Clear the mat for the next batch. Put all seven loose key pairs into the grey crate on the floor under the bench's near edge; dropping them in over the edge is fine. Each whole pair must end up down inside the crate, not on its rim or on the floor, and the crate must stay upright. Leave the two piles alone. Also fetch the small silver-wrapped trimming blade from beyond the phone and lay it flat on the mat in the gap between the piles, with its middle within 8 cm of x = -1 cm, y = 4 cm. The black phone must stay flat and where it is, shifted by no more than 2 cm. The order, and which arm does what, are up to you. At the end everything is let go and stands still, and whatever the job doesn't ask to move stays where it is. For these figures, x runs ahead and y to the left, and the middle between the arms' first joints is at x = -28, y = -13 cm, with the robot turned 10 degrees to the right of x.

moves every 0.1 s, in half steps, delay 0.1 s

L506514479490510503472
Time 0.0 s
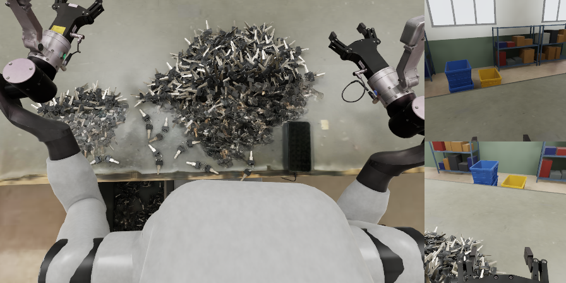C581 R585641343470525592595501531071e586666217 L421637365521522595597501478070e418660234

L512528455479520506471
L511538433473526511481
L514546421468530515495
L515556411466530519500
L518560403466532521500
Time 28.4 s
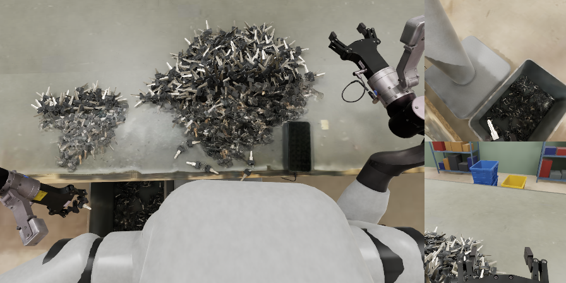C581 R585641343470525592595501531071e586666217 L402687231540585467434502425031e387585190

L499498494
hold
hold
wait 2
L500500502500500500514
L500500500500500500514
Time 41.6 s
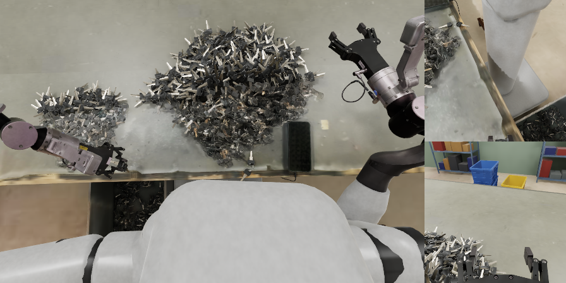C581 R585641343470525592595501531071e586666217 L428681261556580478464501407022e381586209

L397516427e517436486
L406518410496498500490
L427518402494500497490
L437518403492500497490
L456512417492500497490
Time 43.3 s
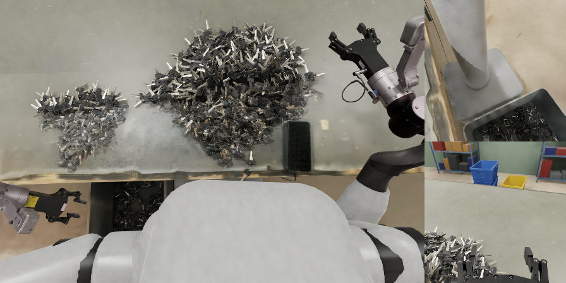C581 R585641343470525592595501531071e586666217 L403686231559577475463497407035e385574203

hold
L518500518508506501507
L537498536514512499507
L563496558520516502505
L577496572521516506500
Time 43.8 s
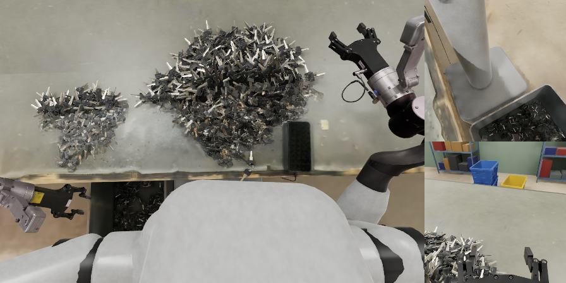C581 R585641343470525592595501531071e586666217 L409687237555580477457504410041e385575203

L601494580518516506500
L613494581514516505500
L625494575506518501500
L628494567500520498500
L633494557500520498500
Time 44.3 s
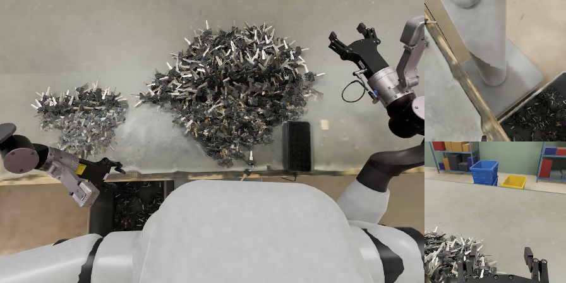C581 R585641343470525592595501531071e586666217 L433686255549584477446508416041e382584208

L636494552498520498500
L641494540501518494500
L645494536507514493500
L641496522506514497500
L643496514506514497500
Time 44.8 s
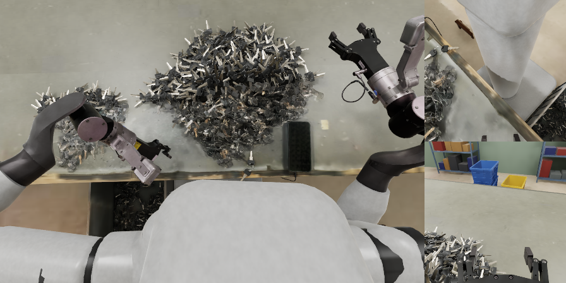C581 R585641343470525592595501531071e586666217 L470686266545584471435509425041e384612233

L642498512508516497500
L636500509510518499500
L624502510510518501500
L613504511510520503500
L601506512510522505500e594508606
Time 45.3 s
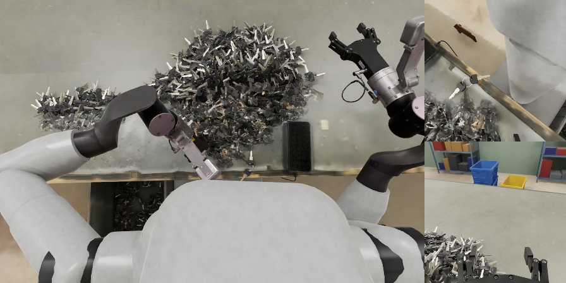C581 R585641343470525592595501531071e586666217 L502686270540587473425515436041e402630259

L593508513507524507500e595488600
L576512520509526509500
L571514517509526509500
L561512514507526513500e596466568
L555512513505526515500e598452564
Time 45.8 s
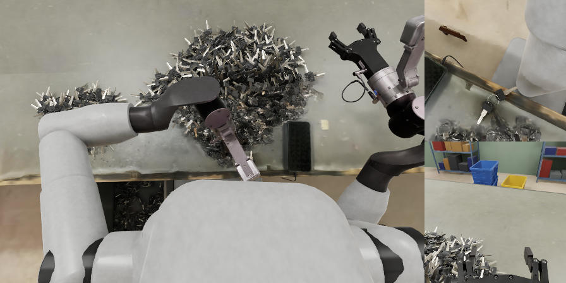C581 R585641343470525592595501531071e586666217 L523689273527591470412512455041e426629279

L540512520504526519500
L531510513498526524500
L517506508499514514500e563448530
L503502510504504504500
L496502504
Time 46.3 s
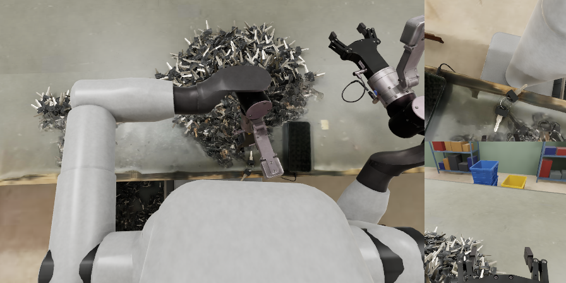C581 R585641343470525592595501531071e586666217 L530691276512594467405501469041e443619289

hold
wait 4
L504508482
L508516465
L508520459e516484506
L508520463e519474510
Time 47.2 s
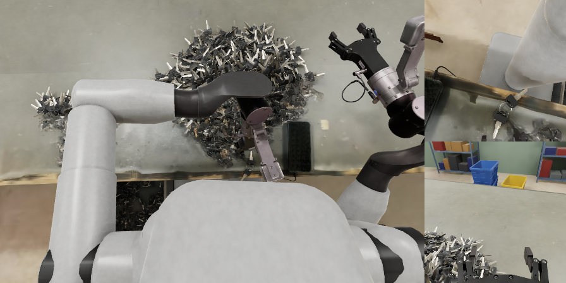C581 R585641343470525592595501531071e586666217 L531694270512593466405501469041e444619289

L502518478
L502516480
L504514482e516482506
L504514484e517476508
L498514496
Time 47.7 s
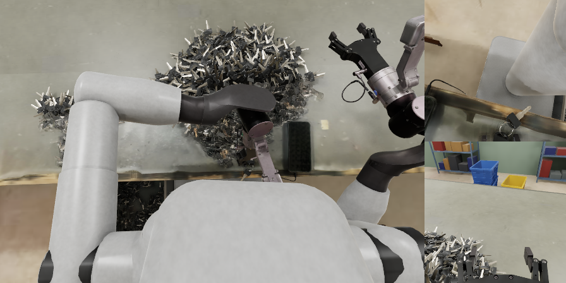C581 R585641343470525592595501531071e586666217 L532697266512594467405501469041e447615290

L500512496
L502510496500500502466
L502508496500500502466e512486503
L500508498502500500469e508486503
L496506502502502500477
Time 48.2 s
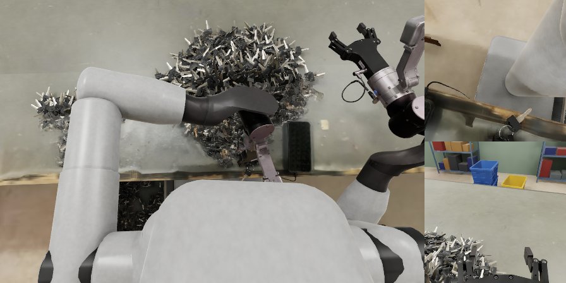C581 R585641343470525592595501531071e586666217 L532699265511594467405500469024e449613291

L496506502502502500477
L496506502502500502477
L496506502
L496506502
L496506502
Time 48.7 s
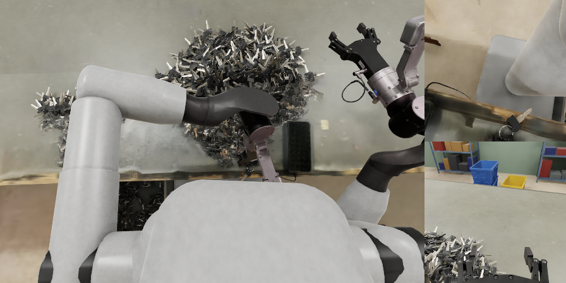C581 R585641343470525592595501531071e586666217 L532699265511594467405501470024e448612291

L496506502
L496506502
L496506502
L496506502
L496506502
L496506502
L494480501500492498490
L494454501500484496490
L488430501499480492490
L480422502497478490490
L452432501495476491490e411464487
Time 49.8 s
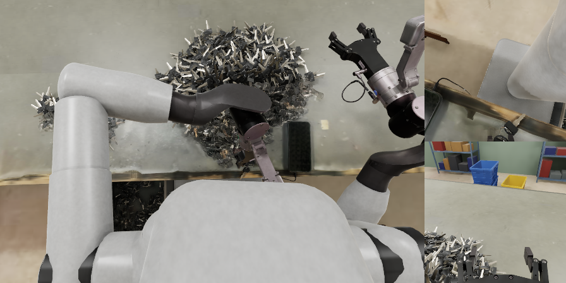C581 R585641343470525592595501531071e586666217 L529688265519593468410503456024e437608289

L432446501495478491490e394464473
L407472503493480493490
L392490499491480493490
L378498498488480495490
L370500495488482495490
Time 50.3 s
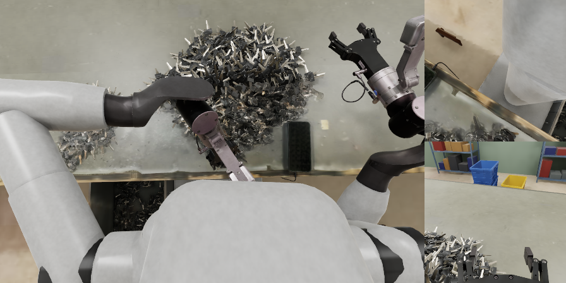C581 R585641343470525592595501531071e586666217 L505680265531588465420505441024e409603275

L363500499488482495490
L362500496488482495490
L361502498494480495490
L361502498501478494490
L363502499507474495490
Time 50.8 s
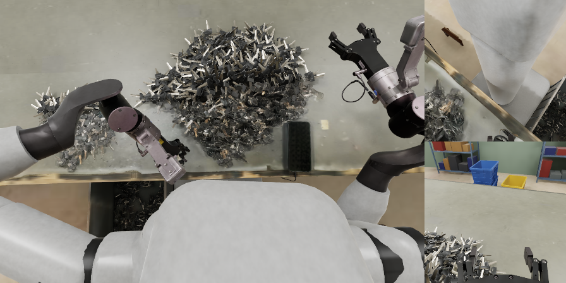C581 R585641343470525592595501531071e586666217 L470680264542584465430505429024e385600240

L363502499513472495490
L366502489514470497490
L365504483516470500490
L368506469510474501490
L367508459504474500490e534454401
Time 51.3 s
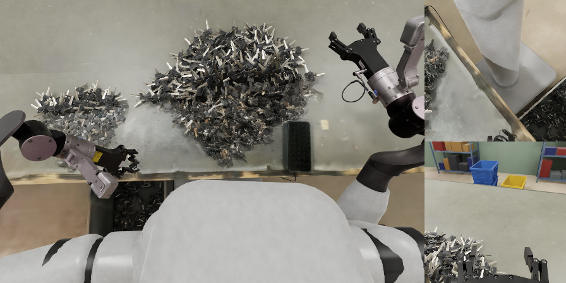C581 R585641343470525592595501531071e586666217 L436681260550585485448516416024e382596201

L377512446496480500490e526440442
L381516424484486498490
L400516412478488496490
L411518407477490494490e503454510
L435518407477492494490e497452526
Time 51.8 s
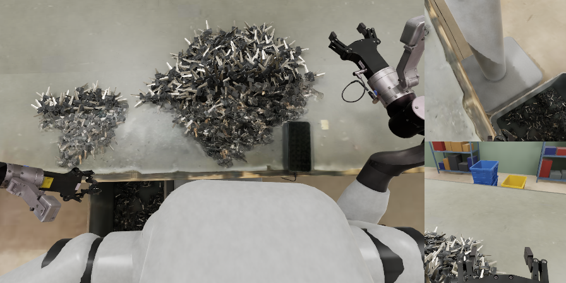C581 R585641343470525592595501531071e586666217 L409684242556581483459510409024e387588189

L449516411474494495490
L475508449484498496490
L492504483
hold
hold
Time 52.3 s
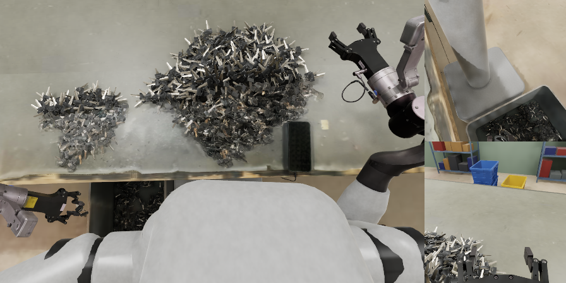C581 R585641343470525592595501531071e585666216 L402686231558578476462500408024e386582192

hold
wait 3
R512506485514510499460 L500500500502500502519
R525510472528518499460 L500500500500500502519
R537530447528524501470 L498500500500500500516
R549536434526526501489 L498500500500500500505e498482518
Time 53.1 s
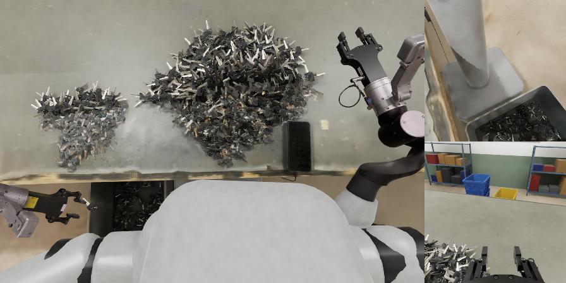C581 R589641338480509598598495521031e577666206 L402686231558578476461500408041e386582193

R560548420516524500500e456466393 Le498478520
R569552410510520501500e484456394 L499502494
R576564401498516500500
R583566396490514503500
R583562394481516506500e506440416
